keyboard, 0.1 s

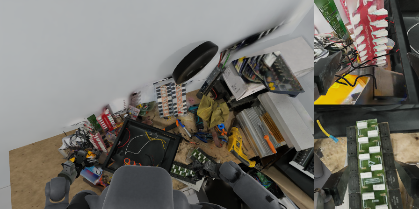R 205 1256 238, -55 82 17, 30 0 96, 66. L -338 1163 331, 27 59 76, 94 2 -35, 88. Camera 1351, 2 88 48, 100 -2 0

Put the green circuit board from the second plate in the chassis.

R> a4 f6 w1 x1
